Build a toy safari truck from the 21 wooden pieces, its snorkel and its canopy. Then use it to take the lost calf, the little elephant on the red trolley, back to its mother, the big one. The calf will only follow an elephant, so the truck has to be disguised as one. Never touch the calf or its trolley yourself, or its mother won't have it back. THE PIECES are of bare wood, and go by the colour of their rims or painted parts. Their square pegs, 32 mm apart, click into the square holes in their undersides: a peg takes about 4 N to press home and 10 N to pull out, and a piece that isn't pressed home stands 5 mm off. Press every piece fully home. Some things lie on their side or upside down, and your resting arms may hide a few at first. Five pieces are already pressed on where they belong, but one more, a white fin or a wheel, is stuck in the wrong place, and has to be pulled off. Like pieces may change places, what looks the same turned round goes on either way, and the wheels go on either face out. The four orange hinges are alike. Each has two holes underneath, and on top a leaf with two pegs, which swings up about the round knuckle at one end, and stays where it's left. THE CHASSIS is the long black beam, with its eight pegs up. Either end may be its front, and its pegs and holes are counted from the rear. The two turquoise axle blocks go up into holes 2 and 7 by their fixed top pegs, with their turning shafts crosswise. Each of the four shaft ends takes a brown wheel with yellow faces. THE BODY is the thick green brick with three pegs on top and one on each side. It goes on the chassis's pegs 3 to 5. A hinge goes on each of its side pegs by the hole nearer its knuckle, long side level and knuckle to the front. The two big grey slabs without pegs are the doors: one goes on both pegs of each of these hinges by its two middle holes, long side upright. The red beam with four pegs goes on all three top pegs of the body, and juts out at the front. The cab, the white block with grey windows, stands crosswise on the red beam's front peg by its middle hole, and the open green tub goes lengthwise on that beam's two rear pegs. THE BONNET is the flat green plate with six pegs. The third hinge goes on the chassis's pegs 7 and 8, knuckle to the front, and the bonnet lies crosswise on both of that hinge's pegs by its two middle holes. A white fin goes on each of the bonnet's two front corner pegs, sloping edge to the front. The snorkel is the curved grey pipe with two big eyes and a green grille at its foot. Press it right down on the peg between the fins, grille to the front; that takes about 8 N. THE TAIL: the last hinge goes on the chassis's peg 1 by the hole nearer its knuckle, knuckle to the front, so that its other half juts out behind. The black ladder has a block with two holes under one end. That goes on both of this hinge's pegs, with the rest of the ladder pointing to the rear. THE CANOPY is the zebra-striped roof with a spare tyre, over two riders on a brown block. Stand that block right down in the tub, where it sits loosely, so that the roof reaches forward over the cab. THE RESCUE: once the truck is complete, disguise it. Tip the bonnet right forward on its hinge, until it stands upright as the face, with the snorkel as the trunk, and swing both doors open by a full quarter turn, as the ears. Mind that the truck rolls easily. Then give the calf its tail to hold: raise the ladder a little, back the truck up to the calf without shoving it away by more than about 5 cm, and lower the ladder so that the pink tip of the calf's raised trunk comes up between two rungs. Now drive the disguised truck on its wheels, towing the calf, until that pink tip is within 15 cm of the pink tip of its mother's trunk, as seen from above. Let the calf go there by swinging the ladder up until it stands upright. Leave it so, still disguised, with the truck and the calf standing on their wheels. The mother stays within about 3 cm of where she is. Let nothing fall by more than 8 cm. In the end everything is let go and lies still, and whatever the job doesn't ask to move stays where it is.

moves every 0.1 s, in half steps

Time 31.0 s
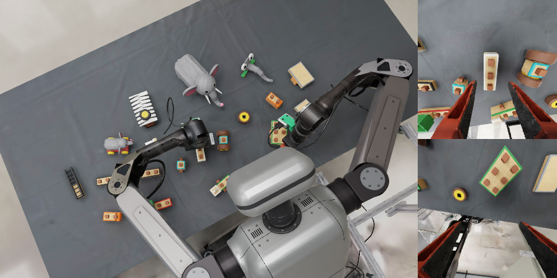C578 R578782306501599489580506560098 L492802306501600501598499520052

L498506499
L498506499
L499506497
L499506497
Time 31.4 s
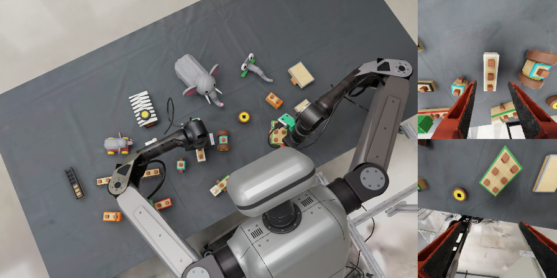C578 R578782306501599489580506560098 L492803306501600501598499520052

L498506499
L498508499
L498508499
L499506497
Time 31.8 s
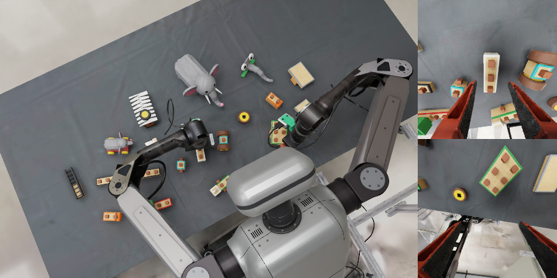C578 R578782306501599489580506560098 L492804306501600501598499520052

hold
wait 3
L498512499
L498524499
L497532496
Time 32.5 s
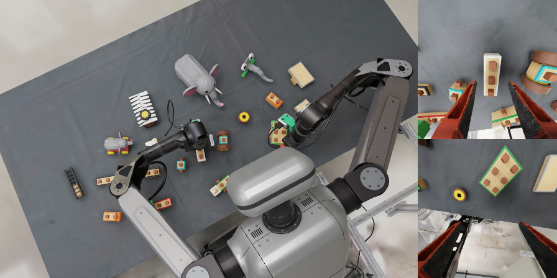C578 R578782306501599489580506560098 L491807306500600501598499520052

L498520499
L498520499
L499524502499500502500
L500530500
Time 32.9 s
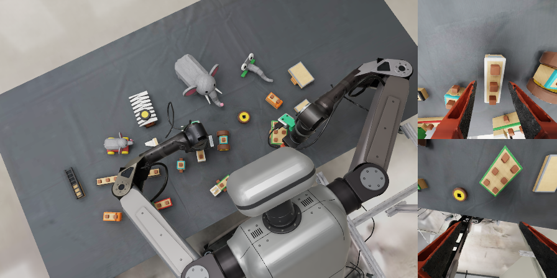C578 R578782306501599489580506560098 L491812306500600500598500520052

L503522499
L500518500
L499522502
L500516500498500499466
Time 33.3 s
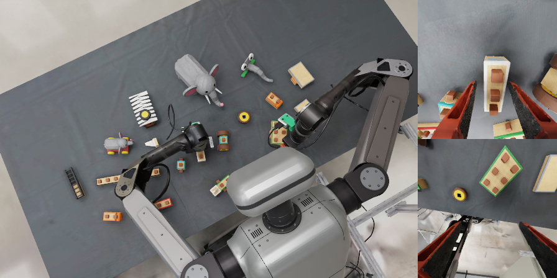C578 R578782306501599489580506560098 L491816306499600500598501520052

L503506499498500499466
L502498501501500498478
L499498502501500498488
L499498502500500500488
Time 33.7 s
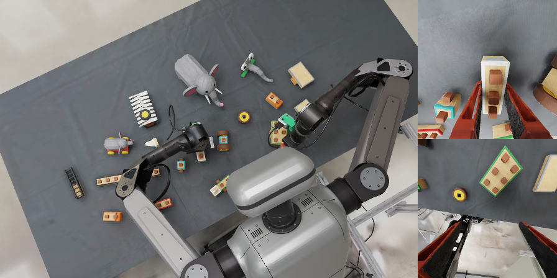C578 R578782306501599489580506560098 L491817306500600500598500520031

L499498502500498500488
L499486502
L497474501
L496466503
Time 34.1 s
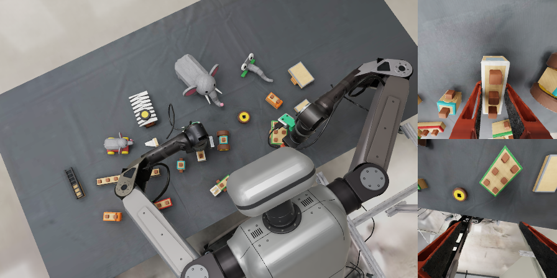C578 R578782306501599489580506560098 L491814306500600500598500521031

L496466498502502501490
L494468494504504500490
L492468494504504500490
L490468493504504500490
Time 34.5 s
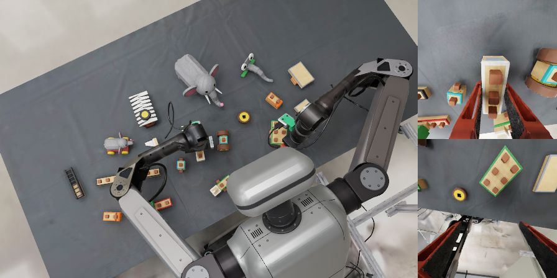C578 R578782306501599489580506560098 L491809305500600502598499518031

L492466494504504500490
L496478495
L490484490502502501490
L488486480503502499490
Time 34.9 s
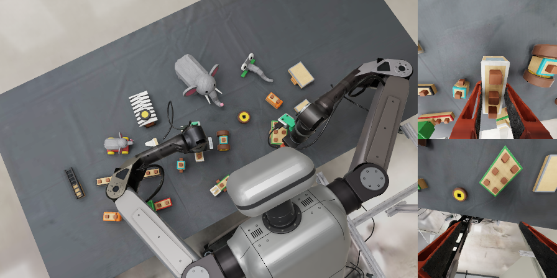C578 R578782306501599489580506560098 L490805304500600504599499516031

L482484474504502500490
L481484476504502500490
L480482478504504500490
L480482478504504500490
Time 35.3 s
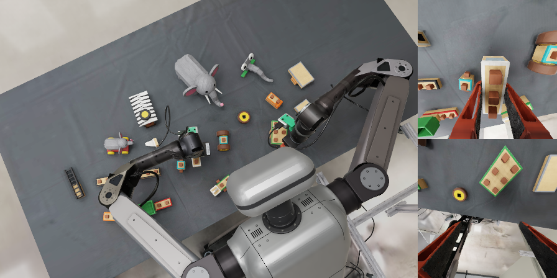C578 R578782306501599489580506560098 L488803299501600505599498513031

L480482478504502500490
L486488483
L486490483504502500490
L485490481
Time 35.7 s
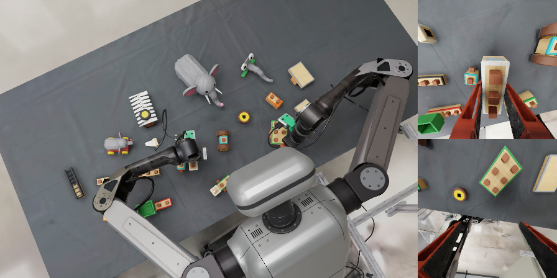C578 R578782306501599489580506560098 L485800295501600508599498511031

L484490475
L482490474
L482488474
L481488476503500499490
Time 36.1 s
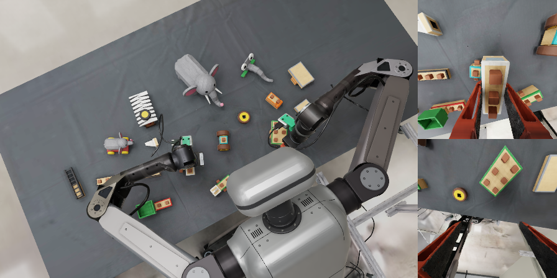C578 R578782306501599489580506560098 L482799290501600508599498510031

L481490476
L485492478
L485492478
L484492475502498501490
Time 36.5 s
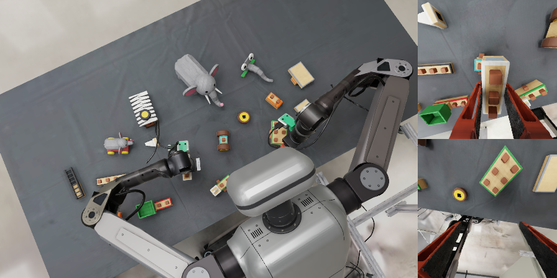C578 R578782306501599489580506560098 L480798286501600509599498510031

L482494474
L480494473
L480494473502498501490
L481494472503496499490
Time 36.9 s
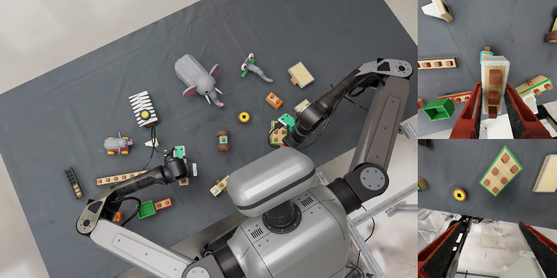C578 R578782306501599489580506560098 L476797281501599510599498511031

L481496472
L484496475
L485498476500496500490
L486498475
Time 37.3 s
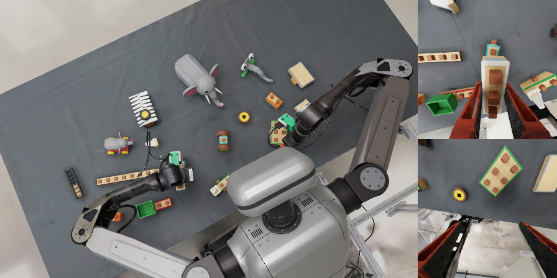C578 R578782306501599489580506560098 L473796276501599510599498513031

L486498472498496499490
L482498470498494499490
L483498473
L484500471500494500490
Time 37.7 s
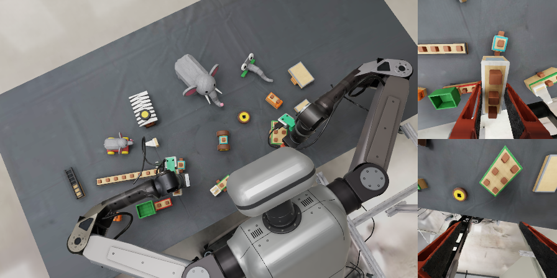C578 R578782306501599489580506560098 L470796271500600510599498515031

L484500471
L489500478
L489500478498494499490
L487500477498494499490
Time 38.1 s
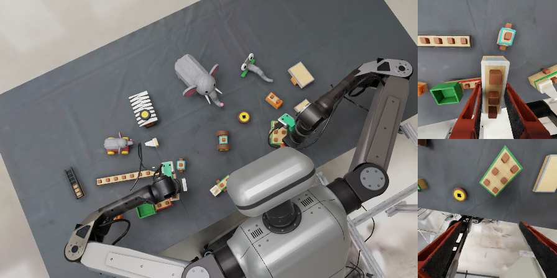C578 R578782306501599489580506560098 L468796267500600509598498518031

L484502471497494501490
L484504471497492501490
L484504471497492501490
L483502473497494501490
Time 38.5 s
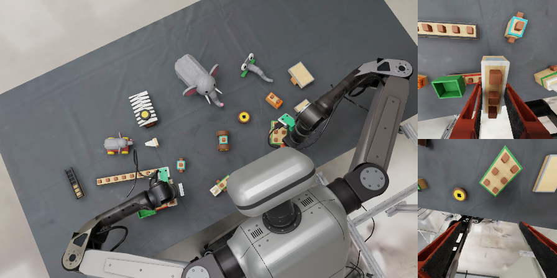C578 R578782306501599489580506560098 L465797262499600507597499522031

L485504474496494500490
L486508475496492500490
L488508475496492498490
L489506478496494498490
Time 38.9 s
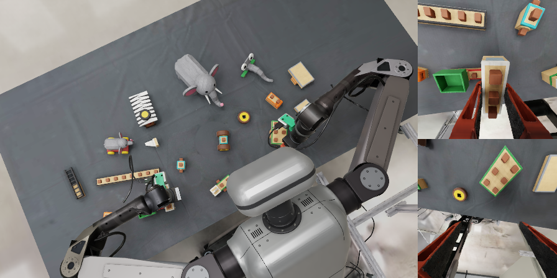C578 R578782306501599489580506560098 L462799257499600504596500527031

L490506481498494499490
L492506485498496499490
L495504488
L498506492498496499490
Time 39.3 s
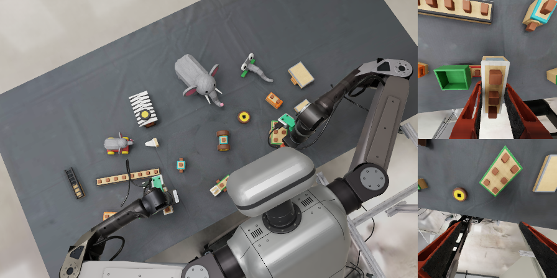C578 R578782306501599489580506560098 L461800255499600503596500529031

L497510494
L498510495497496501490
L497508496
L497508496498498499490
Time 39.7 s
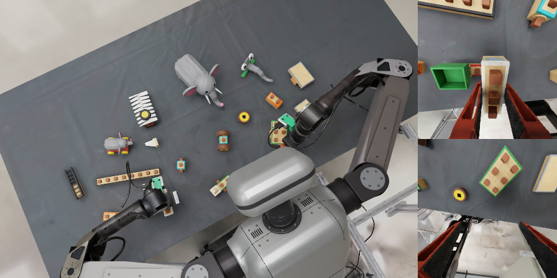C578 R578782306501599489580506560098 L461802253499600502595500531031

L497508496498498499490
L497508496
L496506498498496499490
L496506498
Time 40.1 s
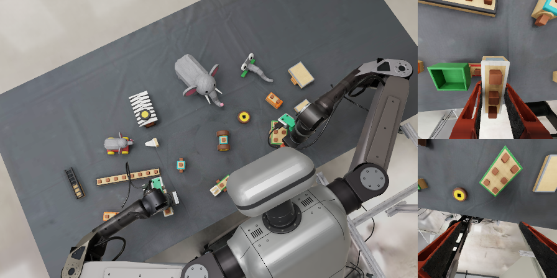C578 R578782306501599489580506560098 L460803253500600501595500532031

L498504499
L499504497
L500504500
L500506500
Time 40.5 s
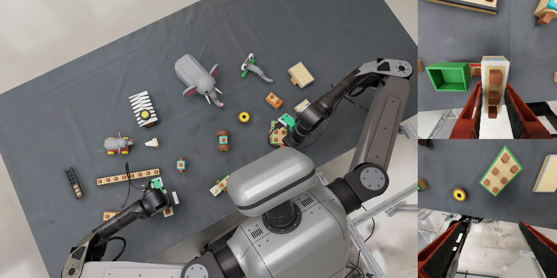C578 R578782306501599489580506560098 L460804253500600500595500532031

L500506500
L500506500
L499504502
L499504502
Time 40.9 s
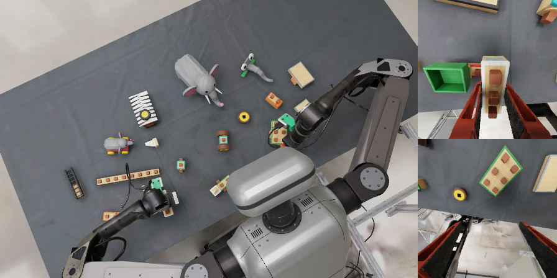C578 R578782306501599489580506560098 L460805253500600500595500533031

L499504502
L500506500
L500506500
hold
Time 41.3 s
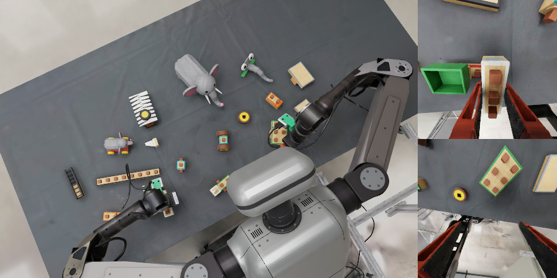C578 R578782306501599489580506560098 L460806252500600500595500533031

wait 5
L499502502
L501504503
L501506503
L501506503
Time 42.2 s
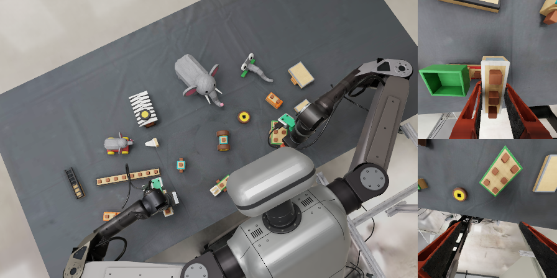C578 R578782306501599489580506560098 L460807253500600500594500533031

L501506503499502502490
L502504501
L502504501
hold
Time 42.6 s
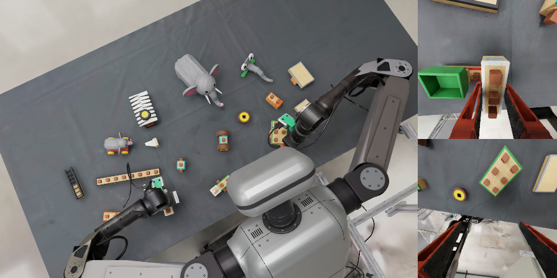C578 R578782306501599489580506560098 L460808253500600500595500532031

L498504499
L500504500
L500506500
L500506500
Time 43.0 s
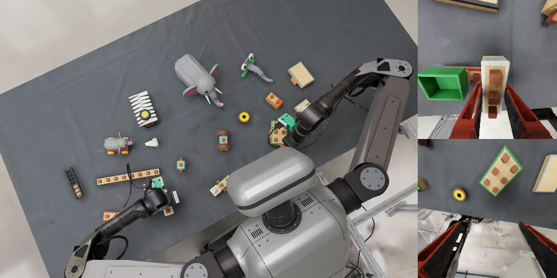C578 R578782306501599489580506560098 L460808254499600500595501532031

L501506498
L501504498
hold
hold
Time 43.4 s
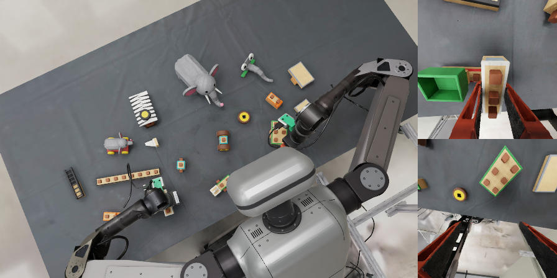C578 R578782306501599489580506560098 L460809253499600500595501532031

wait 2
L500502500
L500504500
L500504500
L500504500
L500504500
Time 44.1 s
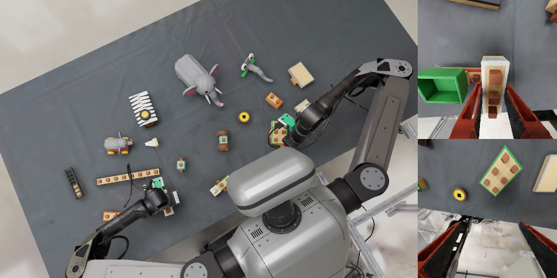C578 R578782306501599489580506560098 L460810253499600500595501532031

L500506500
L500506500
L500506500
L500504500
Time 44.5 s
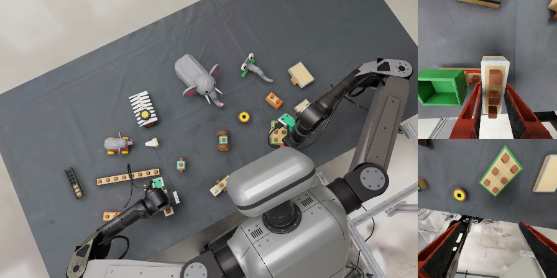C578 R578782306501599489580506560098 L460811253499600500595501532031

hold
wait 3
L500504500
L500506500
L501504498
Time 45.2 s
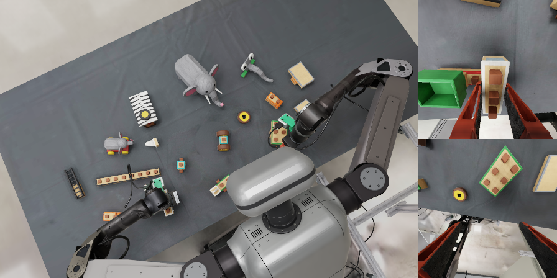C578 R578782306501599489580506560098 L460812253499600500595501532031

L501506498498500499490
L499508497
L499508497
L499508497
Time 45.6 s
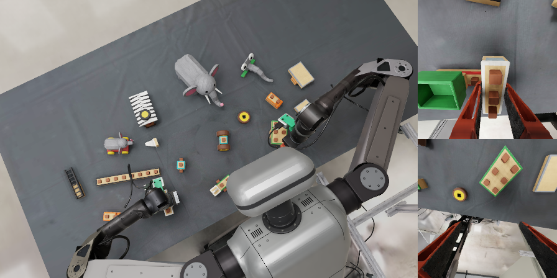C578 R578782306501599489580506560098 L460812253499600499595501532031

L499508497497498501490
L500508496
L500508496
L500508496
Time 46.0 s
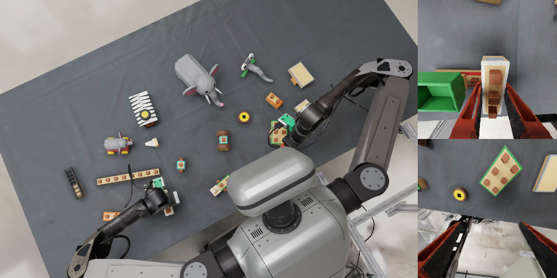C578 R578782306501599489580506560098 L460813253499600499595501532031

L500508496
L500508496
L500508496
L501504498
L500500500
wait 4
R491502509502502501500 L500502500500500500514
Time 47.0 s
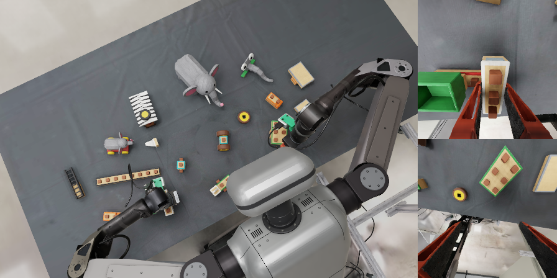C578 R578782306501599489580506560098 L460813253499600499595501532032

R483504516504504502500 L500502500500500500508
R476506519504506505500 L500500500500500500505
R474506518503506504474 L496494498
R474506518504506502474 L496488498
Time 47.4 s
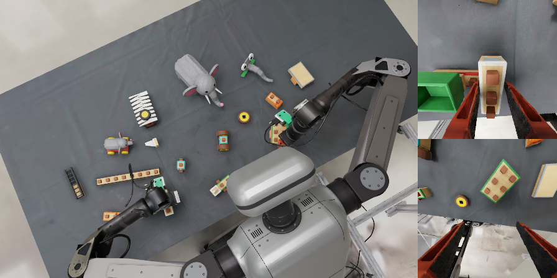C578 R574782310498600492582506558081 L461813254500600499595501532039

R473506520502504501485 L496482498
R474506518502504501500 L496480498
R474508518502506501500 L499480497
R482506513 L499484497
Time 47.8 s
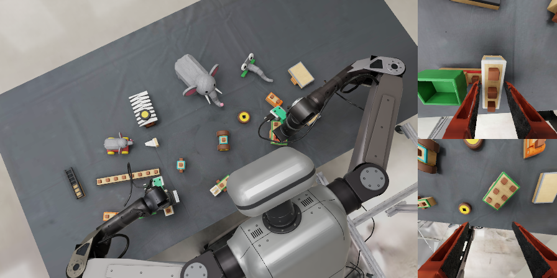C578 R569783313497600493583506555073 L460810254499600499595501532039

R482506513500504500500 L498482499502502501500
R478508515502504501500 L498480499
R474508518502506501500 L498476499504502502500
R475510516502506501500 L498476499
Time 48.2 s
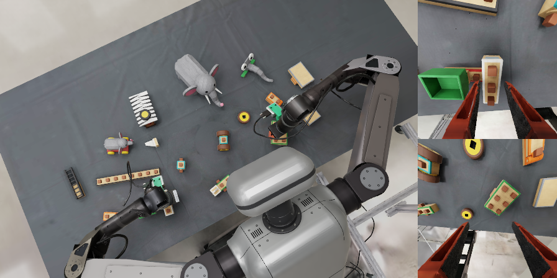C578 R565784317497600495585506552073 L460807254499600500595501531039

R474510518502506501500 L499476497504504500500
R474510518 L498476499
R474508518502506501500 L501476498
R481506510 L500482500
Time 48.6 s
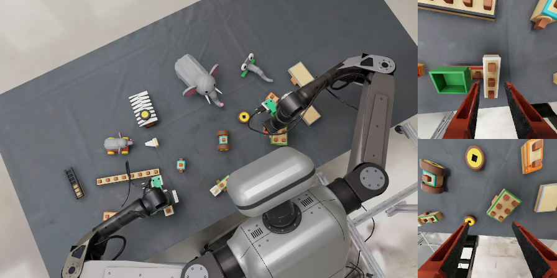C578 R561786320496600496587505549073 L460803254499600501595501530039

R481508510500504500500 L504484505504506502512
R478510515500506500500 L506484510506508501512
R474510518502506501500 L506482514508510502508
R475510516502506501500 L507482517508510502500
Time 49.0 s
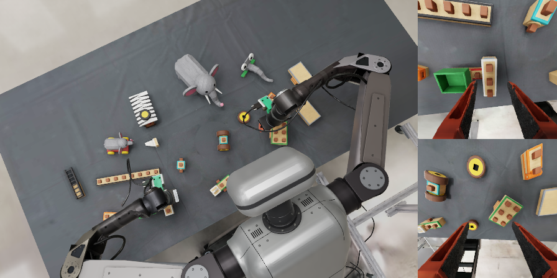C578 R557787323496600497589505546073 L461800256498600505596501527050

R475510516 L508482518508510502500
R474510518500506500500 L508484518506510501500
R473510517500506500500 L509484516506510501500
R477510513500504500500 L507484513506508501500
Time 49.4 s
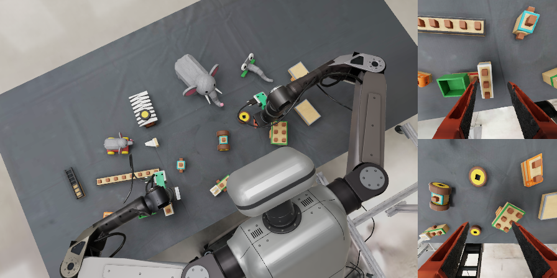C578 R553788327496600498590505542073 L462798259498600508597501522050

R478510511502504501500 L509488516506508501500
R477512513502506501500 L510490524506510501500
R476514515500506500500 L513490530506512501500
R475514516500506500500 L512490532506510501500
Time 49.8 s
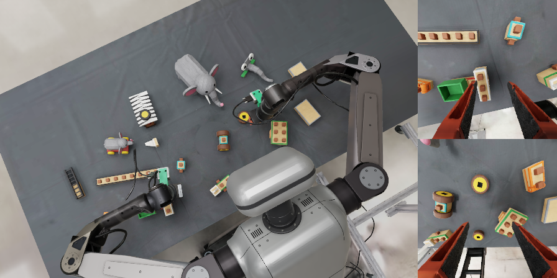C578 R550790330496600499592504539073 L464796263498599512599500516050

R475512516500506500500 L511492531506510501500
R476512515500506500500 L511492531506510501500
R475514514500506500500 L511492531506510501500
R482510508 L509494521504506500500
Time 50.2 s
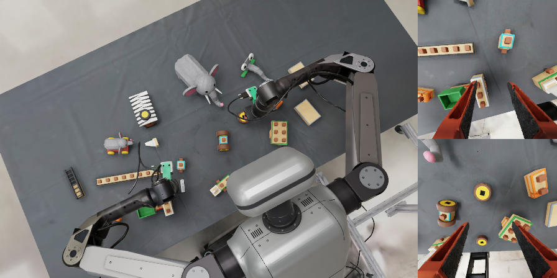C578 R545792334496600500594504535073 L466795269498599516599501510050

R483510507500504500500 L509498521504506500500
R484514509500506500500 L509500525504506500500
R480516512500506500500 L511500531503506499500
R481518510500506500500 L512500532503506499500
